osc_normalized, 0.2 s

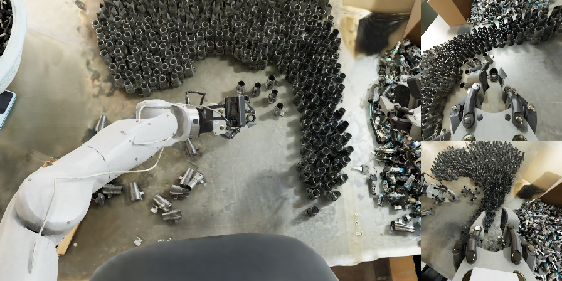R 472 -390 245, 80 34 -50, 40 -92 0, 31. L 511 -128 72, 15 -92 -35, -94 -3 -34, 18. Camera 181 -8 935, 31 -2 -95, -6 -100 0

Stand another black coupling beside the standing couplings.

[0.000, 0.000, 0.000, 0.000, 0.000, 0.000, 0.48, 0.039, -0.081, 0.000, -0.040, 0.161, 0.158, 1.00]
